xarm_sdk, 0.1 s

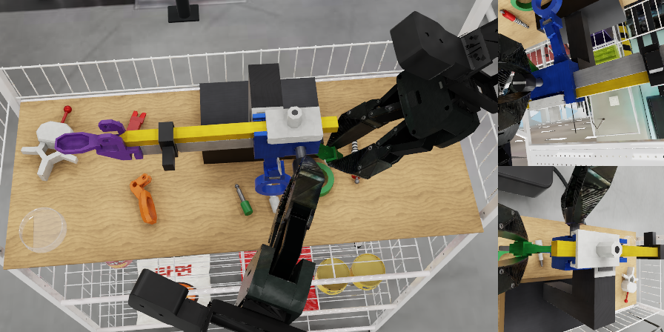R 546 -93 142, -2 66 -75, 100 2 -1, 18. L 504 -44 192, 93 -35 -11, 4 -22 98, 21. Camera 239 38 774, 43 -3 -90, -8 -100 0
right.set_servo_cartesian([545.8, -93.1, 142.0, -179.2, -41.6, 90.8])
right.set_gripper_position(160)
left.set_servo_cartesian([503.9, -43.6, 191.6, 96.7, -10.9, 68.0])
left.set_gripper_position(192)

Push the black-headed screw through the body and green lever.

right.set_gripper_position(0)
left.set_servo_cartesian([505.9, -44.7, 190.3, 99.1, -17.5, 67.4])
left.set_gripper_position(0)
